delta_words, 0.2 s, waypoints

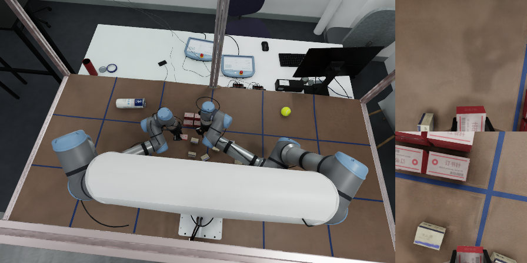R 74 1487 674, 1 99 -15, 99 0 10, 38. L -98 1470 658, 26 97 -3, 10 0 99, 38. Camera 1573, 1 90 43, 100 -1 0

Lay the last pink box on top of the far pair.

R left 2 up 7 away 52 cw 28 close 38 L right 14 up 4 away 84 tipaway 0 close 11
